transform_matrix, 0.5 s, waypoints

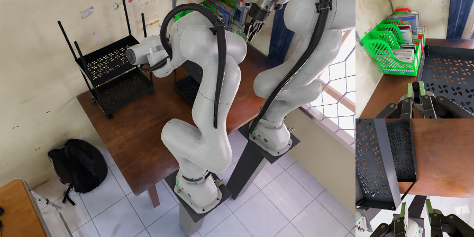R 372 -401 407, 1 34 -94, 2 -94 -34, 36. L 601 -93 353, 27 -86 -43, -95 -30 0, 14. Camera -285 499 1219, 46 -32 -83, -57 -82 -1
right matrix: 1.000 0.019 0.006 0.372 0.016 -0.939 0.342 -0.401 0.012 -0.342 -0.940 0.407; gripper: 0.036
left matrix: 0.125 -0.954 0.272 0.601 -0.409 -0.299 -0.862 -0.093 0.904 -0.004 -0.427 0.353; gripper: 0.014

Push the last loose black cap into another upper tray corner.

right matrix: 1.000 0.018 0.007 0.372 0.015 -0.939 0.344 -0.401 0.013 -0.344 -0.939 0.407
left matrix: 0.126 -0.954 0.272 0.601 -0.408 -0.299 -0.863 -0.084 0.904 -0.002 -0.427 0.346; gripper: 0.000
